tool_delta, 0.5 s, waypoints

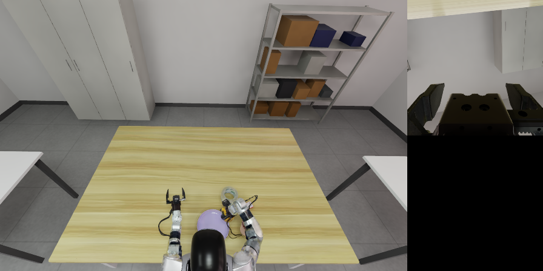R 171 1084 397, -9 98 16, -87 0 -50, 78. L -162 1026 525, -16 -9 98, -98 -10 -17, 84. Camera 1144, 1 71 71, 100 -2 0

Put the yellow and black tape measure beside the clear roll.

R513452506505503537459
